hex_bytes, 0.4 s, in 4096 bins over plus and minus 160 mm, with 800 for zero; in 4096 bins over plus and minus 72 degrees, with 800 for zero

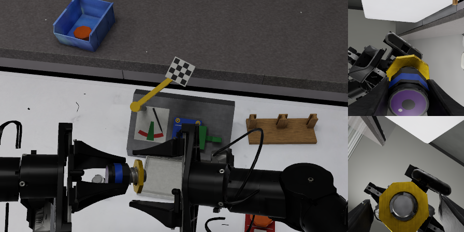R -46 489 240, -93 28 22, -4 55 -84, 65. L -81 482 240, 95 28 14, -14 -4 99, 34. Camera 758, 0 81 58, 100 0 0

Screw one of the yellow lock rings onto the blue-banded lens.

7FA7FC7FE8037FD803FFF7FF7FD8007FE7FD803FFF
